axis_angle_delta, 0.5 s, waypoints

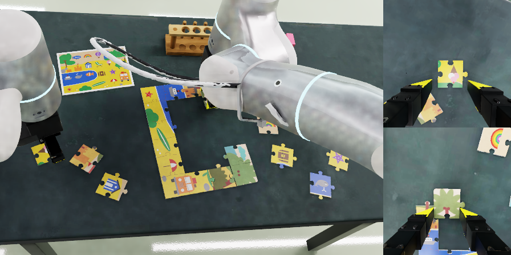R 694 4 27, 0 0 -100, -98 -18 0, 49. L 554 375 25, 0 -1 -100, 91 41 0, 63. Camera 145 206 850, 48 -16 -86, -7 -99 15

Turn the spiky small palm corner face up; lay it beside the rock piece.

right position: 3.3 -0.8 -0.4; rotation: -0.88 -0.30 0.35 0.2; gripper: 4.2
left position: 0.1 0.1 -0.1; rotation: 0.87 -0.46 -0.17 0.3; gripper: 6.4
